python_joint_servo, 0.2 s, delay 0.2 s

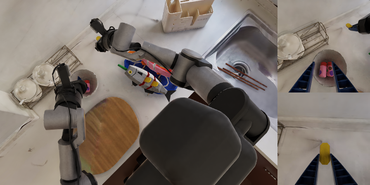R joints -50 -25 23 -64 158 -61 113, 604 -174 224, 59 4 -81, 8 -100 0, 25. L joints -40 26 -23 -105 -149 -75 -103, 514 54 324, 61 -35 -71, -50 -87 0, 39. Camera 141 30 1240, 15 -15 -98, -70 -71 0
right.servo_j([-0.877, -0.431, 0.398, -1.125, 2.763, -1.067, 1.976])
right.gripper.move(0.025)
left.servo_j([-0.691, 0.456, -0.394, -1.838, -2.605, -1.304, -1.797])
left.gripper.move(0.039)

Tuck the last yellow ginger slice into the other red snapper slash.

right.servo_j([-0.879, -0.439, 0.398, -1.125, 2.750, -1.069, 1.953])
right.gripper.move(0.019)
left.gripper.move(0.040)
